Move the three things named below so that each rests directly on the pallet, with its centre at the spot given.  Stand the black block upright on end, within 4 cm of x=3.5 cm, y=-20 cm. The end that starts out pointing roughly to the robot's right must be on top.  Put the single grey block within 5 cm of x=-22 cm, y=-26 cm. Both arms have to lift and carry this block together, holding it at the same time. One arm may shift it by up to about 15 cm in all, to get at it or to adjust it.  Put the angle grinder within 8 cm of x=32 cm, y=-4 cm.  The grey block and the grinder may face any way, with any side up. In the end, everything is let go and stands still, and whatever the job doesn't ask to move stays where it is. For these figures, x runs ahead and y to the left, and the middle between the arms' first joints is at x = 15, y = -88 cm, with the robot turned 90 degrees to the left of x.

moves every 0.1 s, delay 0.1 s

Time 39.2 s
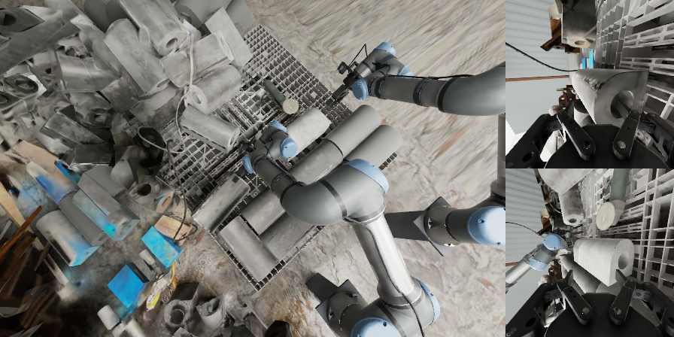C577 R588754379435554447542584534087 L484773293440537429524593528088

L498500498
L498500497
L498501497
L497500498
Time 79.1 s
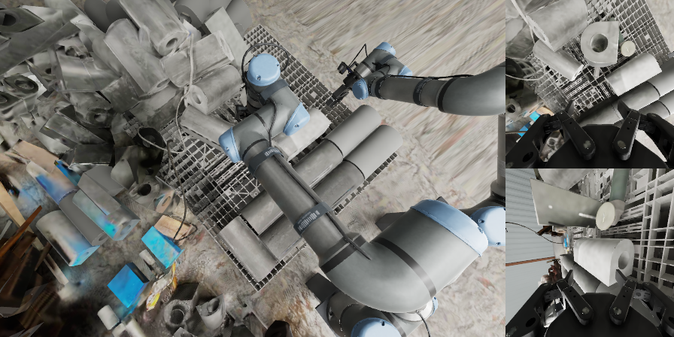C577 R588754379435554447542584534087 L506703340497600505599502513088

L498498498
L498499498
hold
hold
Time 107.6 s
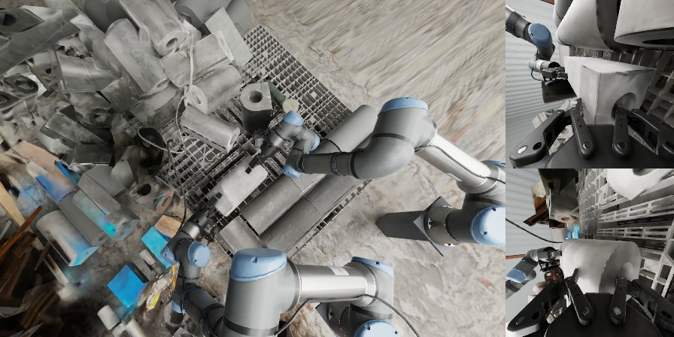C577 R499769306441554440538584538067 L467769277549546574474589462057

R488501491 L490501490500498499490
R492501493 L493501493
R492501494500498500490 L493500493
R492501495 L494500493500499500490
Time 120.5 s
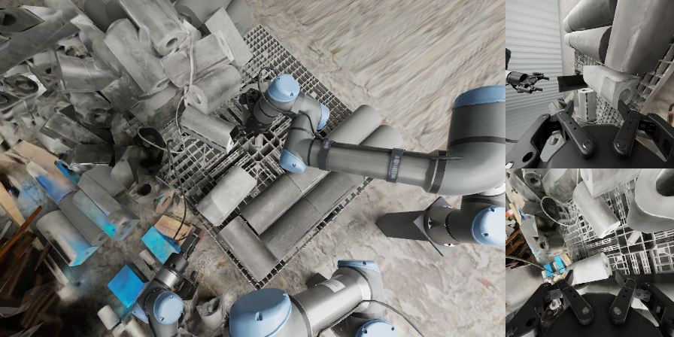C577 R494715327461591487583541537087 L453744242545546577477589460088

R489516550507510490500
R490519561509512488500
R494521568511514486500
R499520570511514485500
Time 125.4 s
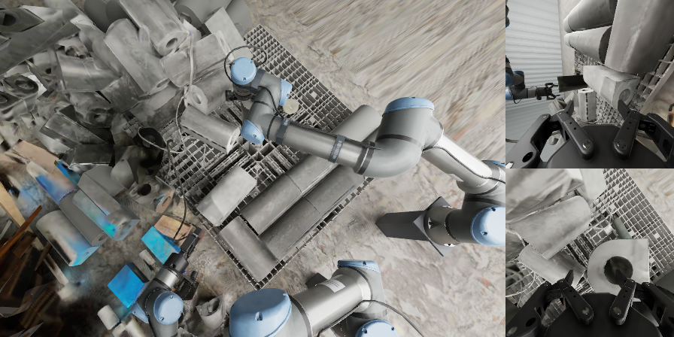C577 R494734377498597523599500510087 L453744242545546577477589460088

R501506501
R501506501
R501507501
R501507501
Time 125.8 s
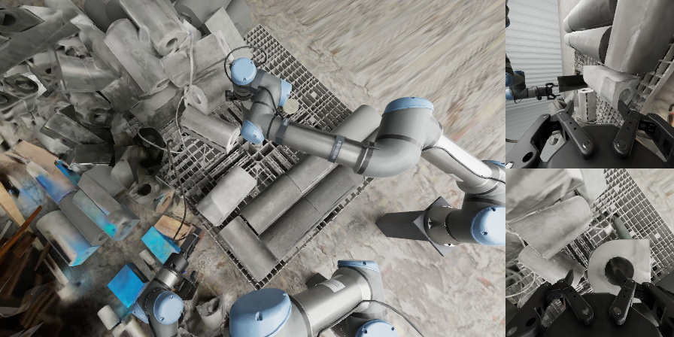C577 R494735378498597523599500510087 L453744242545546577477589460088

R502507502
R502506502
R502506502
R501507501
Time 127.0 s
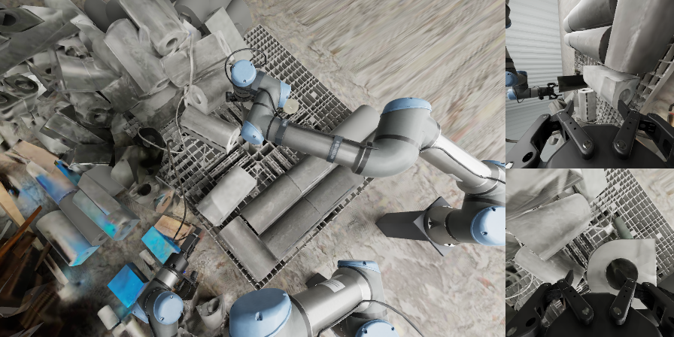C577 R494738378498597523599500510087 L453744242545546577477589460088

R501506502
R501505502
R501506501
R501505501
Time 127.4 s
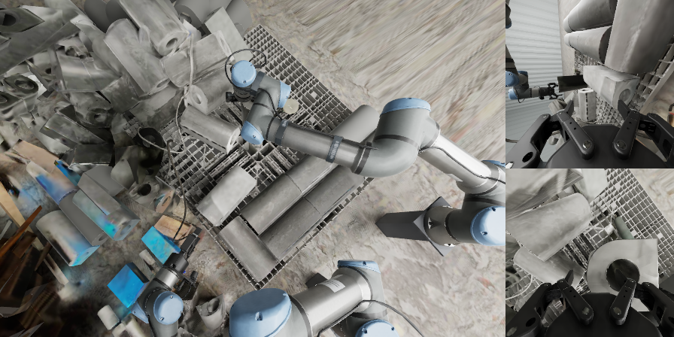C577 R494739378498597523599500510087 L453744242545546577477589460088

R501506501
R502506501
R502507502
R502507502
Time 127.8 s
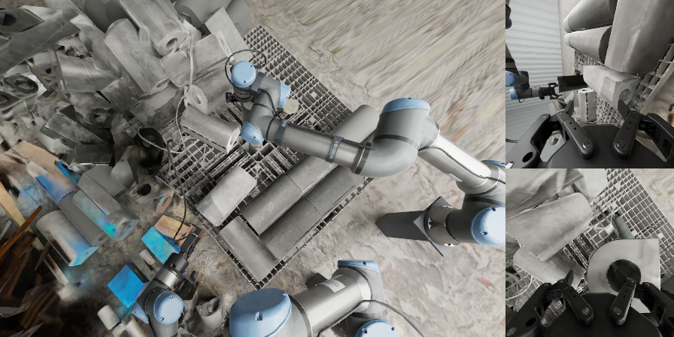C577 R494740378498597523599500510087 L453744242545546577477589460088

R501506502
R500505501
R500505502
R501505502
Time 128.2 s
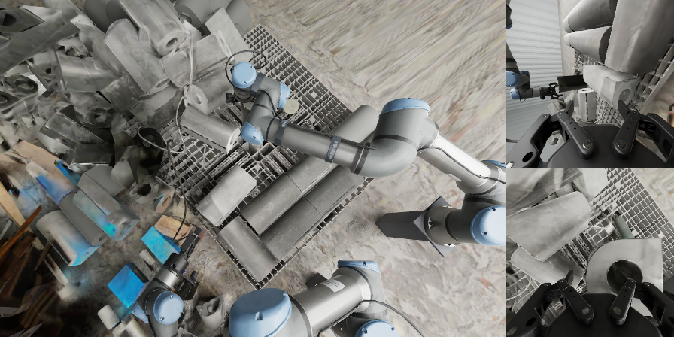C577 R495741379498597523599500510087 L453744242545546577477589460088

R501505502
R501505501
R501505501
R501505501
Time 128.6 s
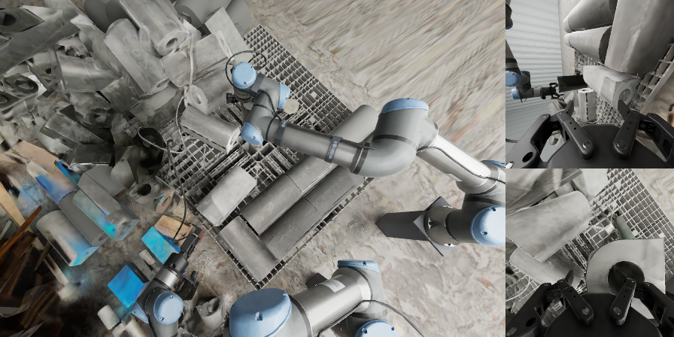C577 R495742379498597523599500510087 L453744242545546577477589460088

R501505501
R501505501
R501504501
R501502501
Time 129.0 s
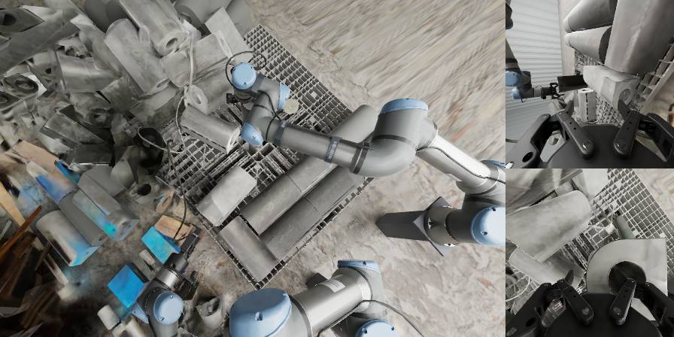C577 R494742379498597523599500510087 L453744242545546577477589460088

R501502501
R501502501
R501502501
R501502501
R501502501
R501502500
R501502500
R501502500
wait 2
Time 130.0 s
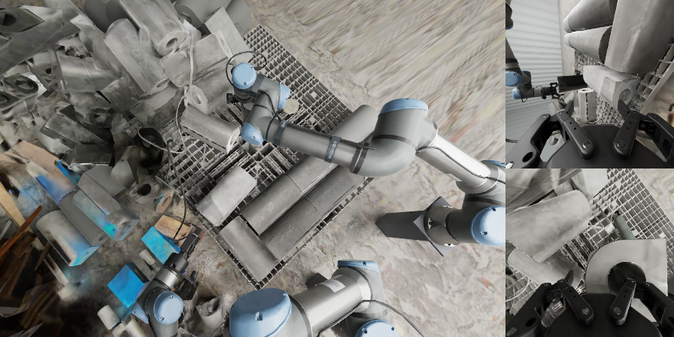C577 R495743379498597523599500510087 L453744242545546577477589460088

R500501500500500500460
R500500500500500500460
R500500500500500500460
R500500500500500500460
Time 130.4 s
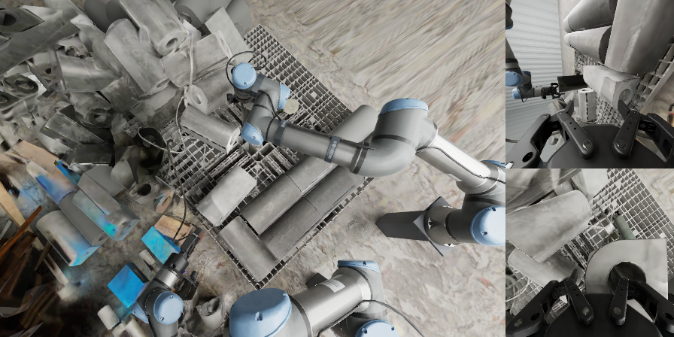C577 R495743379498597523599500510064 L453744242545546577477589460088

R499501499499500500460
R500498499499500500460
R499498499499500501460
R501499500500500500460
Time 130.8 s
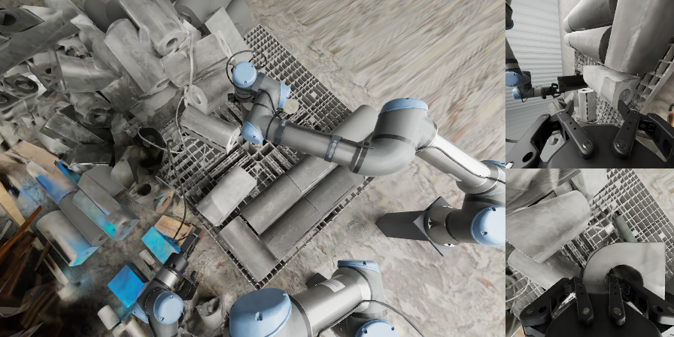C577 R495743380498597522599500510043 L453744242545546577477589460088

R499499500500500500460
R499499500500500500460
R499499500500500500460
hold
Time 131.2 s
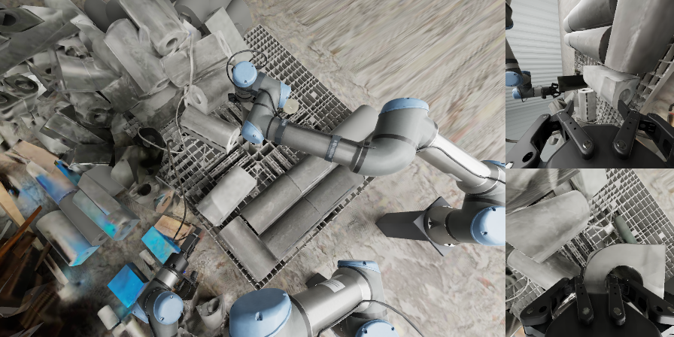C577 R495742380498598522599500510042 L453744242545546577477589460088

hold
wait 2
R501498500500500501490
R504496500500500502490
R509494500500500505490
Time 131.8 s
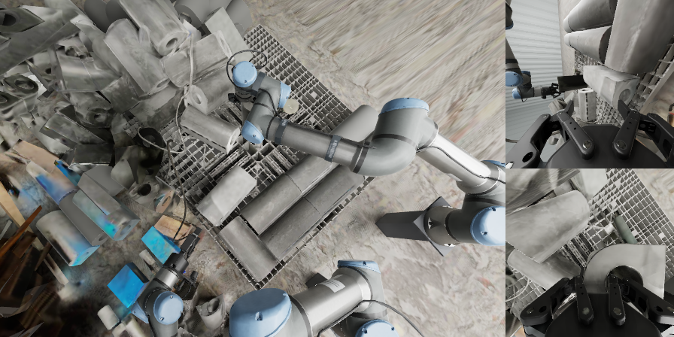C577 R496742380497597522599501510042 L453744242545546577477589460088

R513492501500500506490
R510494501500500505490
R510494501499500505490
R511493501499500506490
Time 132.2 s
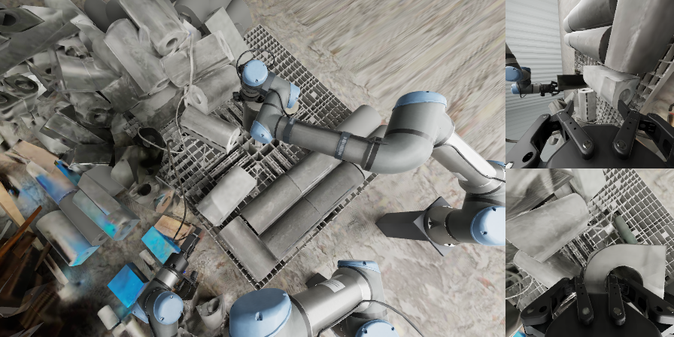C577 R499741380492597522599506510041 L453744242545546577477589460088

R516492502499500507490
R510494502500500504490
R511494502500500505490
R512493503500500506490
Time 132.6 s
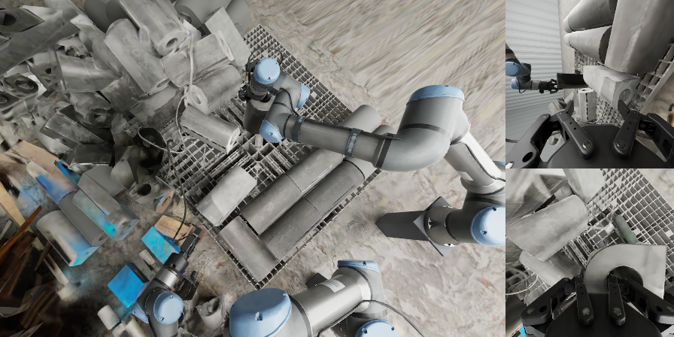C577 R503739380485597521599513510041 L453744242545546577477589460088

R516492503499500508490
R512493503500500506490
R513493503500500506490
R513493503500500506490
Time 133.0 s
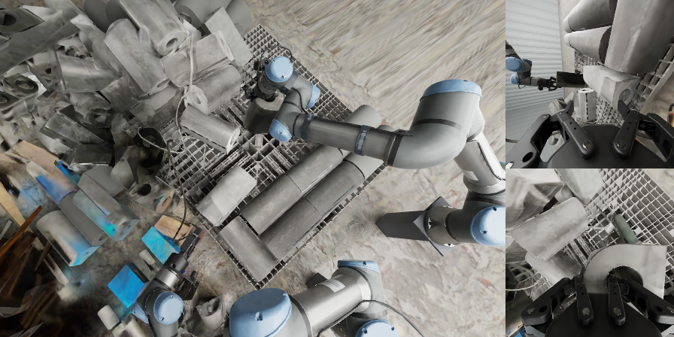C577 R508738380477595520597521510041 L453744242545546577477589460088

R515493504499500507490
R513493503500501506490
R512493503500501505490
R511494503500501505490
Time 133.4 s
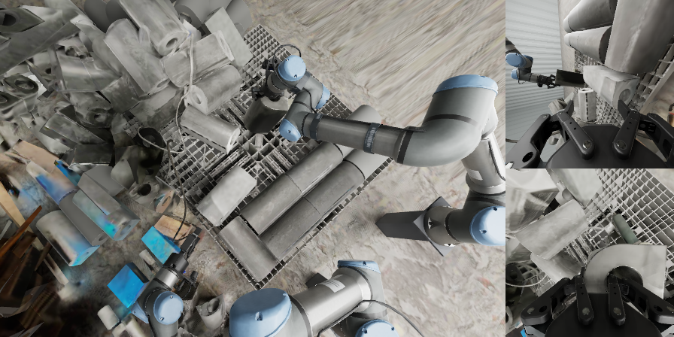C577 R512737381471594519596528510041 L453744242545546577477589460088

R510493504500500505490
R509493503500500505490
R506494502501500503490
R503492502
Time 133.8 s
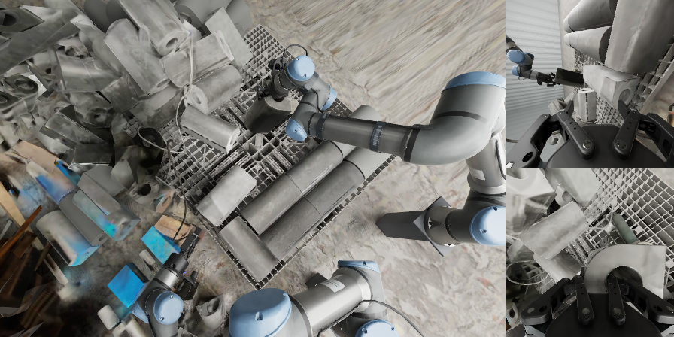C577 R516736381466592518594533509041 L453744242545546577477589460088

R501491502
R499489502
R499487502
R498485502
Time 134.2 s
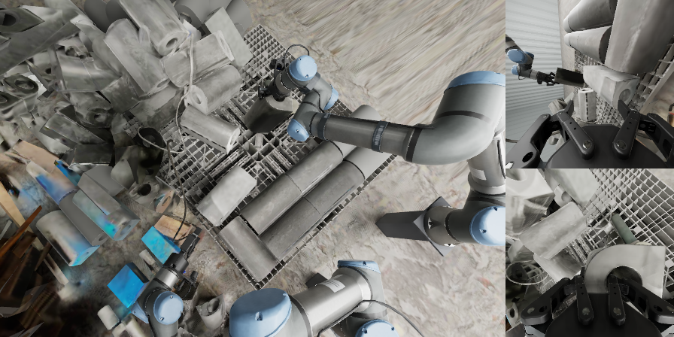C577 R517736381466592519594533509041 L453744242545546577477589460088

R497484502
R497483503
R497483503
R497481503
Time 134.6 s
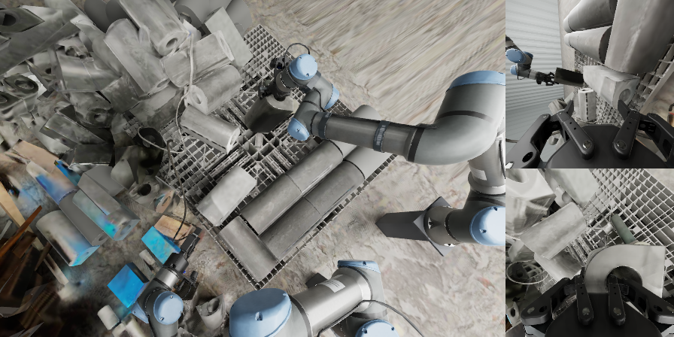C577 R517735381467592518594532509041 L453744242545546577477589460088

R497481502
R497481502
R497482503
R497485503
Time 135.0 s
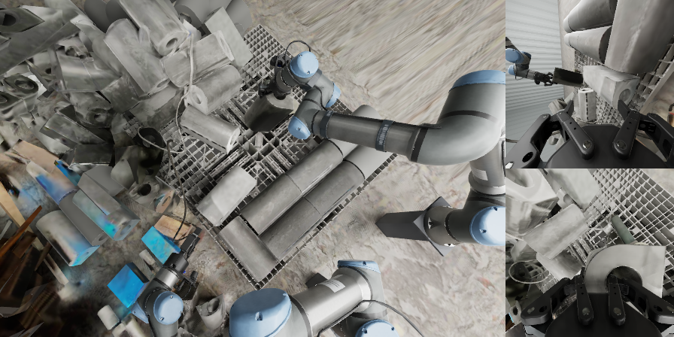C577 R517732381466592518594532509041 L453744242545546577477589460088

R497488503
R497489503
R497489502
R497489502
R497490502
R497490502
R497490502
R499490499
R500490496500500503490
R503490491500500503490
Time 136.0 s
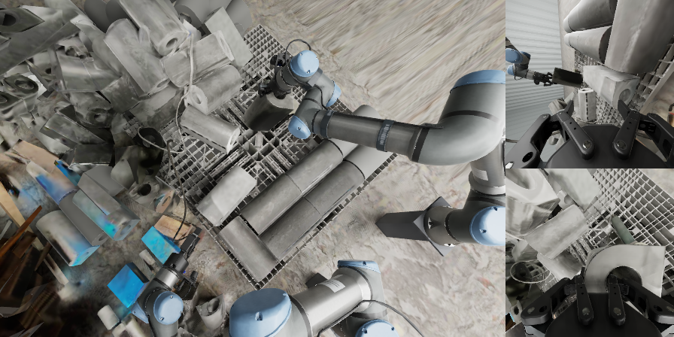C577 R517731381466592518594532509041 L453744242545546577477589460088

R500500500500500500490
R500500500500500500490
R494505510500500498460
R491499512501500499460
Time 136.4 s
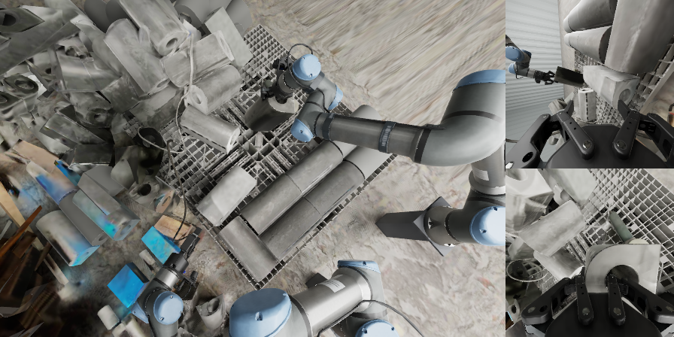C577 R519733379467593517594532509039 L453744242545546577477589460088

R491498515501500499460
R496498512
R493497514
R498496506
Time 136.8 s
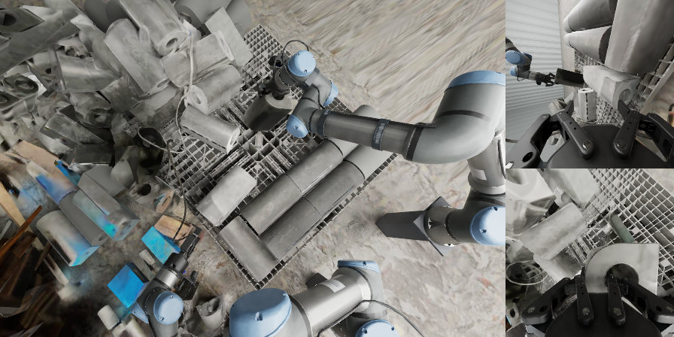C577 R517734383468593517595531509039 L453744242545546577477589460088

R499495502
R499495502
R499495502
R499495502
R499497502501500501514
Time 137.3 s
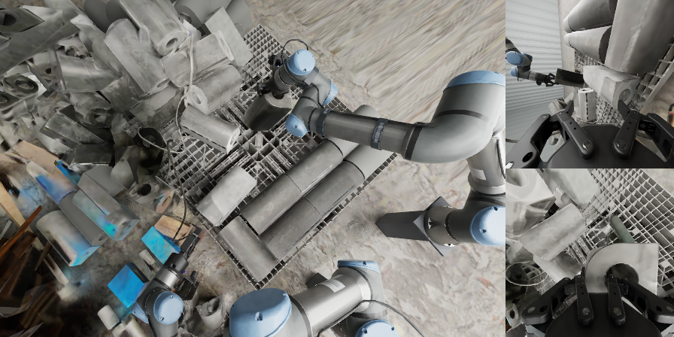C577 R516734383468593518595531509039 L453744242545546577477589460088

R499499502501500501506
R499502502496499501507
R500506501491498501500
R501510500487497501500
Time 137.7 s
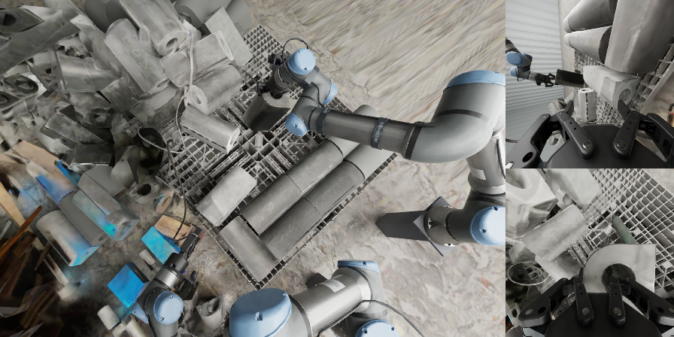C577 R516734384467593515594532509046 L453744242545546577477589460088

R502512500487497501500
R502511500489498500500
R502509500492499500500
R502507499496500499460
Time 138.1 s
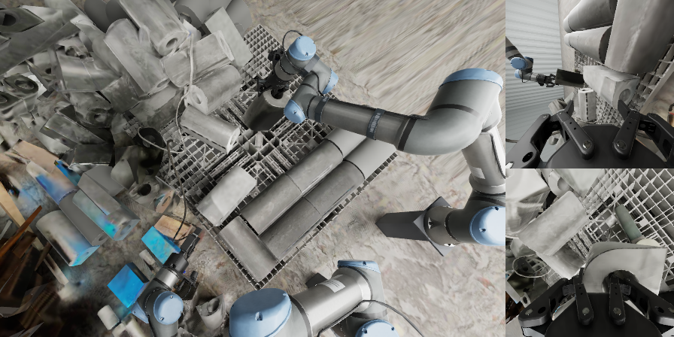C577 R515736384465594500593535507046 L453744242545546577477589460088

R502505499498500499460
R502505499499500499460
R502505499500500499460
R502505499500500500460
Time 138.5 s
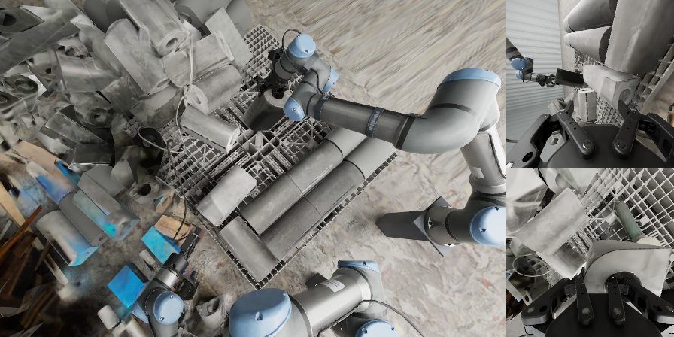C577 R516736384465594499593535506041 L453744242545546577477589460088

R502505499500500500460
R502505499
R502505499
R502505499
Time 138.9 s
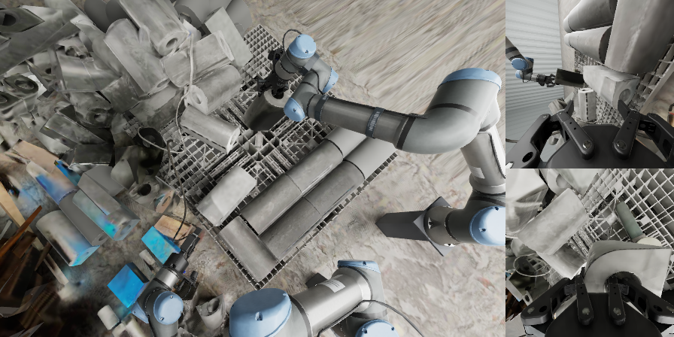C577 R515736384464593499593536506041 L453744242545546577477589460088

R502505499
R502503499
R502501499
R502499499
R502497499
R501496499
R501494500
R500492500
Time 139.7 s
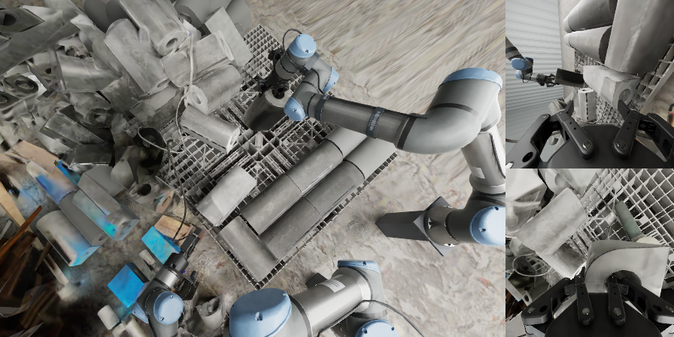C577 R516736384465594498594535506040 L453744242545546577477589460088

R499490500
R499487501
R498485501
R498482501
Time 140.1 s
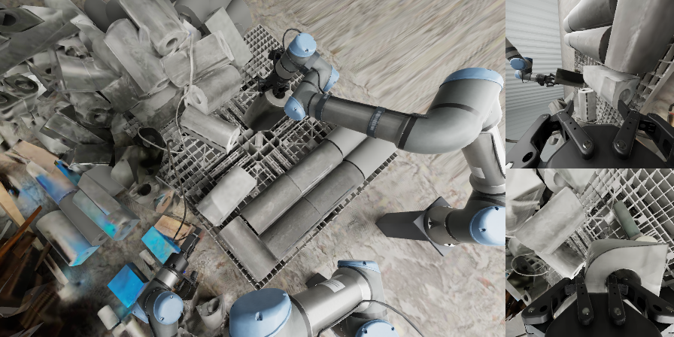C577 R517735384466594498594534506039 L453744242545546577477589460088

R500500500500500500490
R500500500
R500505500
R499505500
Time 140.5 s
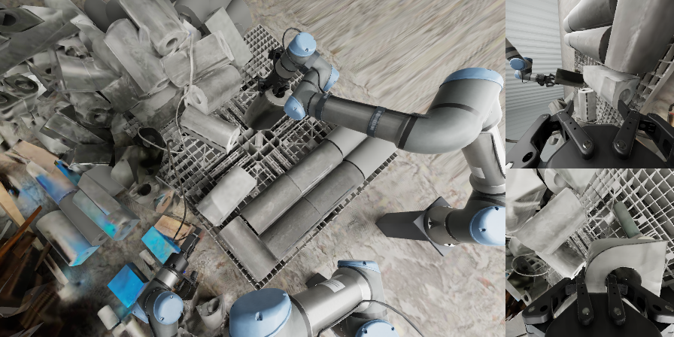C577 R517735384466594498594534506038 L453744242545546577477589460088

R500505500
R501504499
R501504499
R501504499
R501504499
R501504498
R501503498
R501502498
R501500498
R501499498
R501497498
R501495499
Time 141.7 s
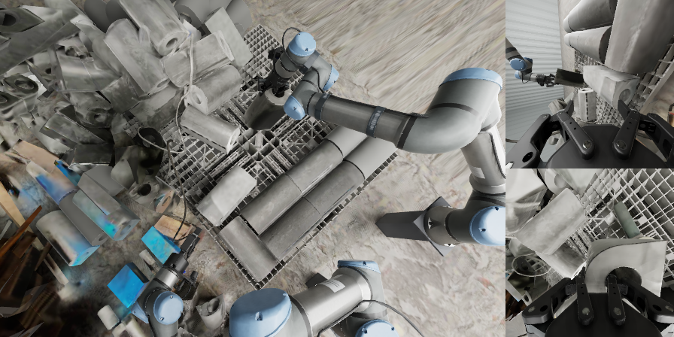C577 R516735384466594498594534506038 L453744242545546577477589460088

R500494499
R499492500
R499490501
R498488502
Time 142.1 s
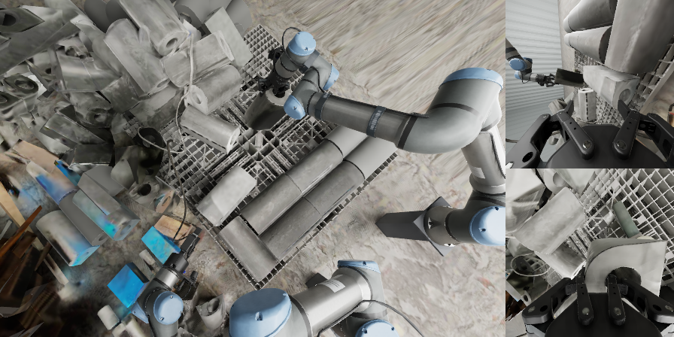C577 R517735384467594497594533506038 L453744242545546577477589460088

R497486504
R496483505
R500500500500500500490
R500500500
